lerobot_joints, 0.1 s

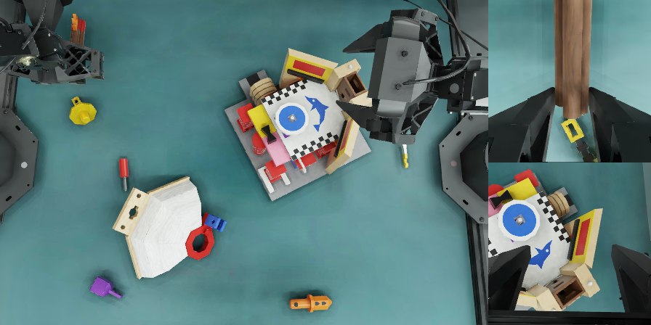R joints 0 -29 34 -29 47 10, 73 -137 257, 34 60 -72, 93 -9 36, 63. L joints 37 -15 58 20 41 -68, 167 312 44, 24 4 -97, 0 -100 -4, 23. Camera -158 14 784, 21 -3 -98, 0 -100 3
{"right_j1.pos": 0.5, "right_j2.pos": -29.5, "right_j3.pos": 34.1, "right_j4.pos": -28.8, "right_j5.pos": 47.1, "right_j6.pos": 9.9, "right_grip.pos": 89, "left_j1.pos": 36.9, "left_j2.pos": -14.9, "left_j3.pos": 57.7, "left_j4.pos": 20.5, "left_j5.pos": 41.5, "left_j6.pos": -68.4, "left_grip.pos": 32}

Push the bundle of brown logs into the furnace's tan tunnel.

{"right_j1.pos": 0.2, "right_j2.pos": -30.8, "right_j3.pos": 35.3, "right_j4.pos": -28.5, "right_j5.pos": 48.0, "right_j6.pos": 9.4, "right_grip.pos": 88, "left_j1.pos": 37.0, "left_j2.pos": -10.7, "left_j3.pos": 46.9, "left_j4.pos": 15.4, "left_j5.pos": 48.1, "left_j6.pos": -48.0, "left_grip.pos": 0}
